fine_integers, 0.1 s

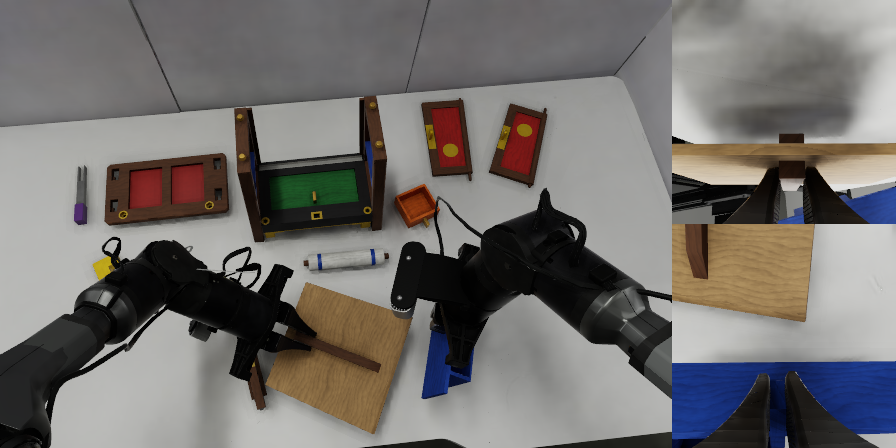R 267 -139 123, -10 19 -98, 93 -32 -15, 8. L 270 38 82, -24 -65 -72, 89 -44 10, 12. Camera 156 6 760, 37 -4 -93, -9 -100 1
26738,-13938,12327,-23970,-16864,-415,758,26953,3793,8220,21821,13001,-8038,1163

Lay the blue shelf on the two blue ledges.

27062,-13740,14776,-23805,-14671,-2312,0,26411,2916,10414,23473,11143,-6397,0
